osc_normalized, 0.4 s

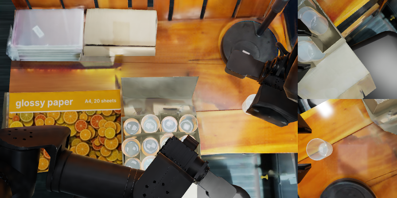R 386 -230 114, 0 0 -100, 94 -33 0, 50. L 210 -23 81, 1 -1 -100, -83 56 -1, 50. Camera 156 39 990, 23 2 -97, 9 -100 0

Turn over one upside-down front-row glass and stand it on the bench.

[0.000, 0.000, 0.000, 0.000, 0.000, 0.000, 0.05, -0.002, -0.005, -0.027, 0.000, 0.000, 0.000, 0.08]
